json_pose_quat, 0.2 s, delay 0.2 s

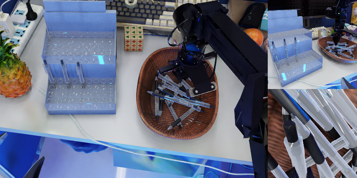R 482 -185 39, 4 2 -100, -33 94 1, 10. L 216 185 185, 83 -55 -2, -55 -83 -1, 88. Camera -3 -1 724, 55 -5 -83, -4 -100 4
{"right": {"position": [0.482, -0.185, 0.039], "rotation": [0.020, -0.167, 0.986, 0.009], "gripper": 0.010}, "left": {"position": [0.216, 0.185, 0.185], "rotation": [0.201, 0.682, -0.209, 0.671], "gripper": 0.088}}

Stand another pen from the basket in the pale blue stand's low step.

{"right": {"position": [0.482, -0.185, 0.079], "rotation": [0.029, -0.186, 0.982, 0.009], "gripper": 0.000}, "left": {"position": [0.216, 0.185, 0.186]}}
